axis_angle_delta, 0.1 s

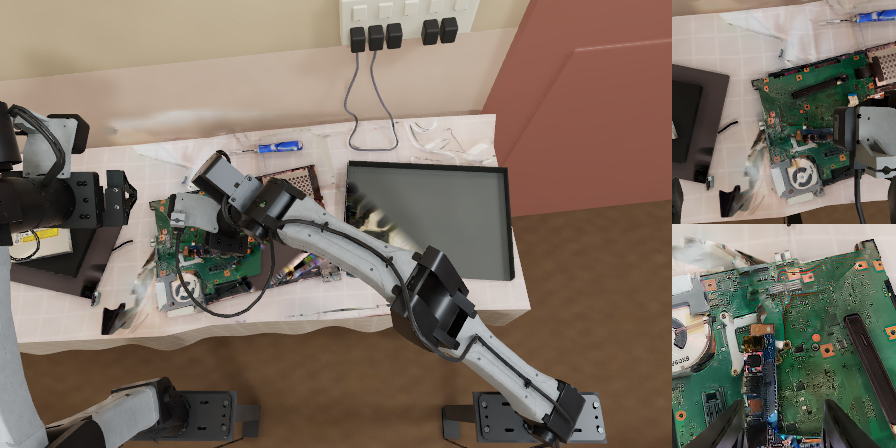R 302 254 88, 6 63 -78, 100 -2 6, 38. L 276 348 311, 47 -2 -88, -1 -100 2, 98. Camera 12 7 889, 36 3 -93, 0 -100 -3

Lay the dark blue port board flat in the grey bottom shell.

right position: -1.0 0.2 -1.2; rotation: -0.44 0.58 0.69 3.0; gripper: 3.8
left position: 0.0 0.0 0.0
